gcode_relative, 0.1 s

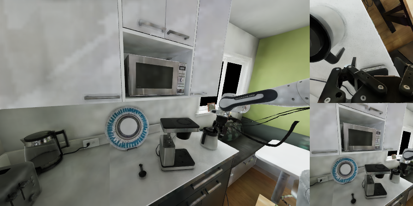R 429 -192 216, 5 16 -99, -78 62 6, 87. Camera 130 605 618, 83 -52 -21, -53 -85 2

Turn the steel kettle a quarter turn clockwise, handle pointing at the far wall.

G91 G1 X12.6 Y-5.1 Z-0.6 A0.3 B-0.8 C3.6 S86.7
